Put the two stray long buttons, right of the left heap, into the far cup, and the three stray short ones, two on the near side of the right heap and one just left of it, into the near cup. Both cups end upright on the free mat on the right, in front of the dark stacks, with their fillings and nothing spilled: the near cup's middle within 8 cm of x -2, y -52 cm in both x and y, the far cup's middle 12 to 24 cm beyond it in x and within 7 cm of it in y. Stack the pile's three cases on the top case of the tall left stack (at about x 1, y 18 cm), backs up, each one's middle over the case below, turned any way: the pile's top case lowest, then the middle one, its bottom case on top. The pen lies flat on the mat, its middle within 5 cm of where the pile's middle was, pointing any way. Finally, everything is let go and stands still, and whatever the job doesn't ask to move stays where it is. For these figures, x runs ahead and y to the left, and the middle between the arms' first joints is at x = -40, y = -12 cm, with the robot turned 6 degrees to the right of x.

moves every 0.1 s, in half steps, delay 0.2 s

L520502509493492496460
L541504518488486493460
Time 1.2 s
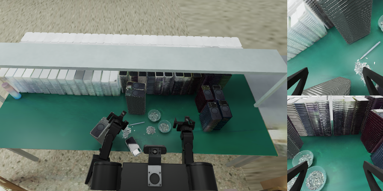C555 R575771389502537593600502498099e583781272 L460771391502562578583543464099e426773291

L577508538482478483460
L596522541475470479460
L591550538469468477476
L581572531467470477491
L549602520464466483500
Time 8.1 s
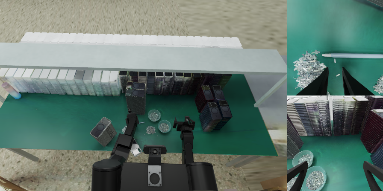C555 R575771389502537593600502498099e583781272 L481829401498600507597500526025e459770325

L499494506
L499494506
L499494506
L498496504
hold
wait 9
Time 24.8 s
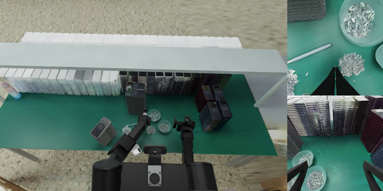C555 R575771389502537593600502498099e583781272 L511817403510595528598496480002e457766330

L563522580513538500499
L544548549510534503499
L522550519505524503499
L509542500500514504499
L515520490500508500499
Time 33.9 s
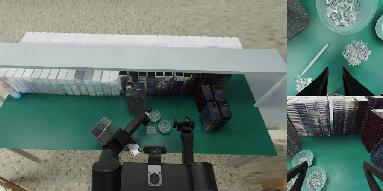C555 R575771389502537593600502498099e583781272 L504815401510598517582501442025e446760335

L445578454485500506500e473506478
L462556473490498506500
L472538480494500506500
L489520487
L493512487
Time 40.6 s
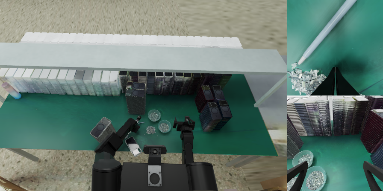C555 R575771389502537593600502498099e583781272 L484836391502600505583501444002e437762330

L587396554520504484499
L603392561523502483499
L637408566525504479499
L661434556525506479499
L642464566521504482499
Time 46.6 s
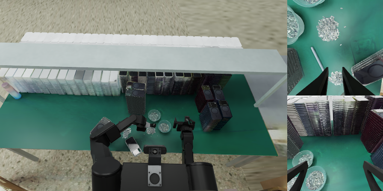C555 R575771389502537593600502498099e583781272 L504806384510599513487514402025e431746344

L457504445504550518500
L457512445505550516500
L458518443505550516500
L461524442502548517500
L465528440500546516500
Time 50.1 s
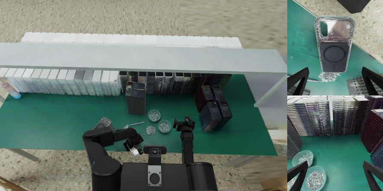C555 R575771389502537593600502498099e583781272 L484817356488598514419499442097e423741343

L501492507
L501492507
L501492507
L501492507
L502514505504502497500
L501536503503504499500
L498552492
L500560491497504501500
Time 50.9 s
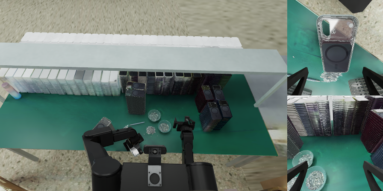C555 R575771389502537593600502498099e583781272 L484818358491598516418501443099e423741343

L506558481495504502500
L512548477
L517530482
L513518484
L512512486
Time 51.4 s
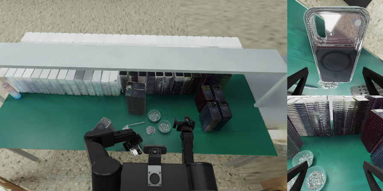C555 R575771389502537593600502498099e583781272 L482827359490598517417501444099e425742343

L514510487
L515510485
L515510485
L515510485
L515510485
L515510485
L515510485
L515510485
L511510488
L506506494
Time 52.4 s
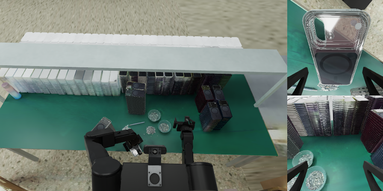C555 R575771389502537593600502498099e583781272 L483828359490598516417501444099e426743343

hold
hold
hold
L501500498500500500460
L501500498500500500460
L504500497498500499469
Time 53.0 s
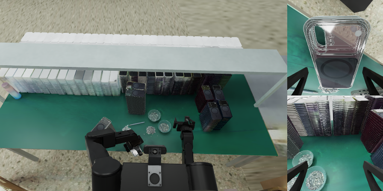C555 R575771389502537593600502498099e583781272 L484829358490598516417500444093e427744343

L504502497498500499482
L503500499500500500482
L503500499500500500482
hold
L504500497
L501478498
L501454498
L501412503502486496490
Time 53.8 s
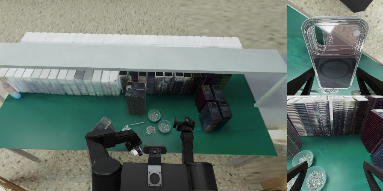C555 R575771389502537593600502498099e583781272 L484829357489598516417500444075e426743343

L500382513503470495490
L489366521506462497490
L484364516505460498490
L487352520508462498490e458390543
L488348526512464500490e468342567
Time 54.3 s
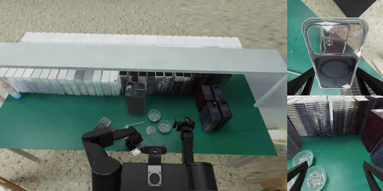C555 R575771389502537593600502498099e583781272 L485808353486599508431496428075e421739343

L480350516510470503490
L479354505507468504490
L459368509505460503490e465338510
L436374517507458504490
L395414529505452503490
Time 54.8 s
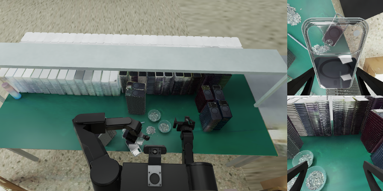C555 R575771389502537593600502498099e583781272 L485773356485599505462498408074e415708353

L374448531504452500490
L359478533503450499490e403440406
L360490540503452499490e419444410
L353492545504454505490
L354502541502452501490
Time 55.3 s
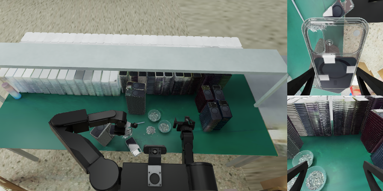C555 R575771389502537593600502498099e583781272 L461760362484599500498500400074e398688340

L372500535502458501490
L388496535504462502490e470474450
L423494524503474499490e485470469
L441490516502480501490
L467492507502488501490
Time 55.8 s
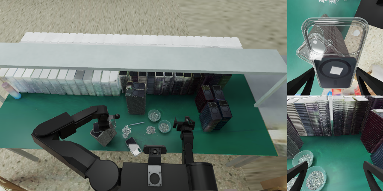C555 R575771389502537593600502498099e583781272 L434761370483598495528500404074e388682326

L478492502503494499490
L488490500
L487490500
L486490501
L487490502
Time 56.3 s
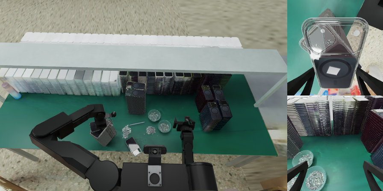C555 R575771389502537593600502498099e583781272 L430761371483598494533500406074e387681325

L487490502
L487490502
L488490500
L488490500
L490492501
L493492501
L493492501
L493492501
L495494502
L493494501
L496496500
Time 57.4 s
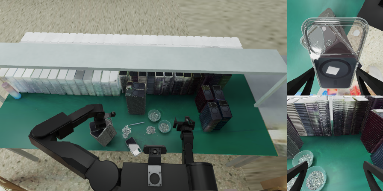C555 R575771389502537593600502498099e583781272 L429761371483598494534500406074e387680324

L496496500
L496496500
L496496500
L496496500
L496496500
L497496501
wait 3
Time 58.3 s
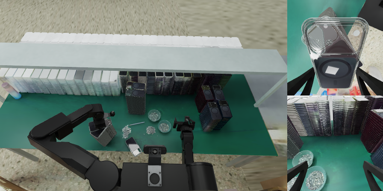C555 R575771389502537593600502498099e583781272 L428760371483598495535501406074e386680323

L495514497
L489530496
L486538492
L486540488
L491536488
L493532492e506502510
L495522493e506500510
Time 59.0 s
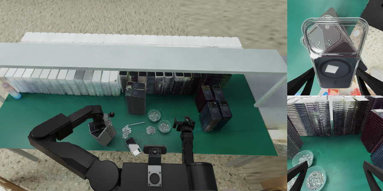C555 R575771389502537593600502498099e583781272 L427764372484599497534503406074e386681323

L496512495
L503502504
L503502504
L503502504
L503502504
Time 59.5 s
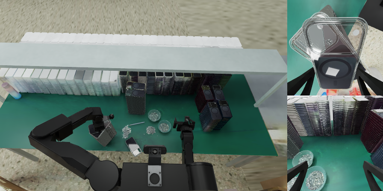C555 R575771389502537593600502498099e583781272 L426768370484599494535500406074e386682324

L503504504
L503502504
L501502503
L503504504
L503502504
L501502503
L503502504
L503502504499500502516
L503502504499500502516
L503502504500500500514
L505502503
L505502503
L505502503
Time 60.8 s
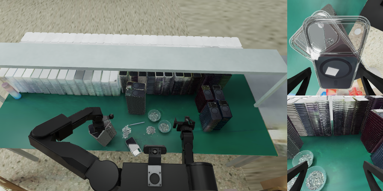C555 R575771389502537593600502498099e583781272 L425768370484599494535500406088e386681324

L505502503
L506478501
L506456501
L532434499503516499500
L557428488501532498500
L603456474500546496500
L637484474504550497500
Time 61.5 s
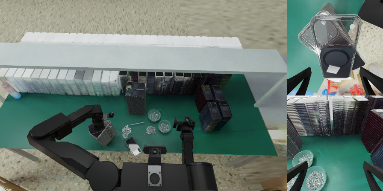C555 R575771389502537593600502498099e583781272 L427760369482598494531500405088e387679325

L658512465501560498500e570494597
L654524461499562497500e582500604
L623558458496560500500
L606588460495560502500
L580620457490554501500
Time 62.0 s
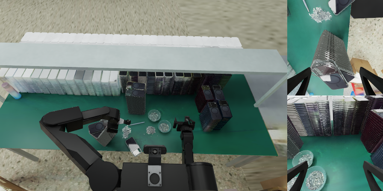C555 R575771389502537593600502498099e583781272 L456758366483598507490505401088e399677339

L567630464491552500500
L552634471492546502500
L553636474494546503500e565620535
L557634474495546502500e565626524
L561634472492542498500
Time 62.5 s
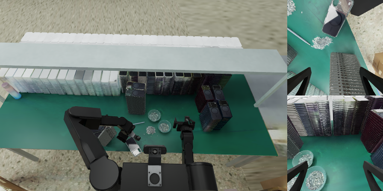C555 R575771389502537593600502498099e583781272 L473786361485598514445503416088e416694355

L552612485496538500500
L541602488497532501500
L518580485496522503500e530570491
L506558481496516503500e512560486
L511530488496504498500
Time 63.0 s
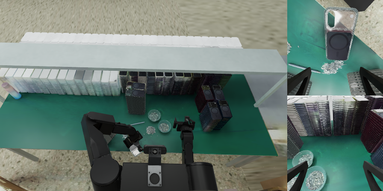C555 R575771389502537593600502498099e583781272 L484811360491598517421504439088e430714360

L511508497
L514500499
L516500495
L515500494
L515500494
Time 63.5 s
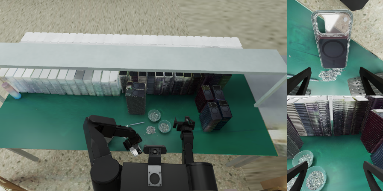C555 R575771389502537593600502498099e583781272 L482819358489598516417500444088e431721358

L515500494
L515500494
L515500494
L514502492
L511502492
L506502494
L502502496
L502502496
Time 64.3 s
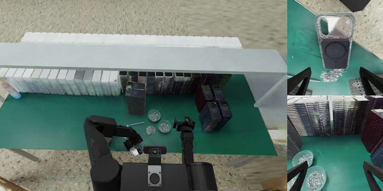C555 R575771389502537593600502498099e583781272 L484818357490598516417500444088e432721358

L502502496
L502502496
L502502496
L502502496
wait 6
L500522500500500500512
L500542500500498500512
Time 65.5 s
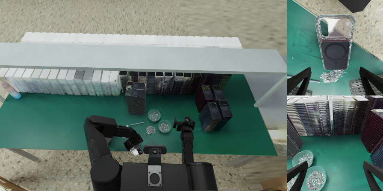C555 R575771389502537593600502498099e583781272 L484819357490598515417500444088e432722358

L496556500502496501508
L493558501e507544483
L490548501e504538484
L492542498
L499518506
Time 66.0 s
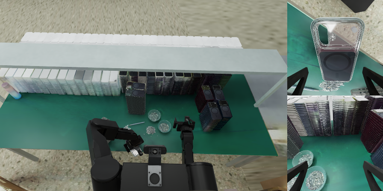C555 R575771389502537593600502498099e583781272 L485827357491598517417502444099e434728357

L498506508
L498500504
L498500504
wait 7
L497500501499500502460
L497500501500500500460
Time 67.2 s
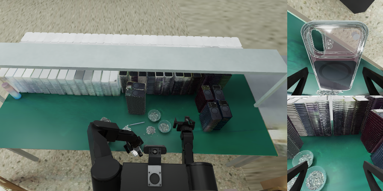C555 R575771389502537593600502498099e583781272 L484832357490598516418501443099e435732355

L499500502500498500469
L500498500500500500482
L500500500498500499482
L498500499498500499482
hold
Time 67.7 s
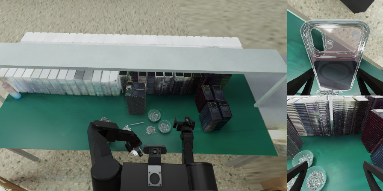C555 R575771389502537593600502498099e583781272 L484833357490598516418501443074e435732355

hold
L500474500
L500450500500498500490
L503410495498478499490
L497376510501458498490
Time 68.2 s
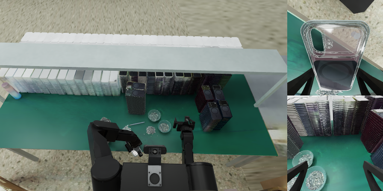C555 R575771389502537593600502498099e583781272 L484832357489598515418500443074e435732355

L492362519506450497490
L493358512505448496490e430448487
L498356504503450495490e441440491
L497356505505450496490
L494354506505450498490
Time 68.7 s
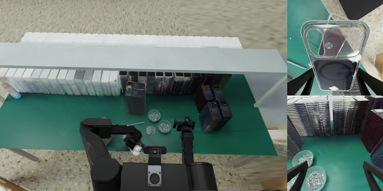C555 R575771389502537593600502498099e583781272 L484803355483598508447498415074e424721354

L495356504505450496490
L489366503505452496490e473378508
L476370510505452498490e477358505
L447398510504452505490
L430424507503450504490
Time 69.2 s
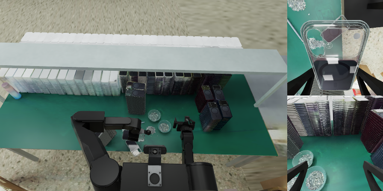C555 R575771389502537593600502498099e583781272 L485770356484599500494499400074e416703354

L407450511500446500490e421438436
L394462524503446499490e418442426
L370484529501442503490
L361502529498442504490
L357508532499438502490
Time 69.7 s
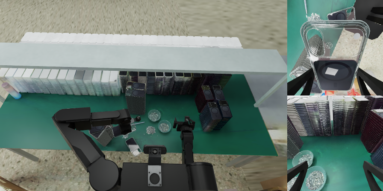C555 R575771389502537593600502498099e583781272 L468756361485599495537501407074e402684344

L357506533500438500490e439476415
L370504529497444501490e456472430
L381500531500452504490
L419500520500466500490
L442500507500476500490
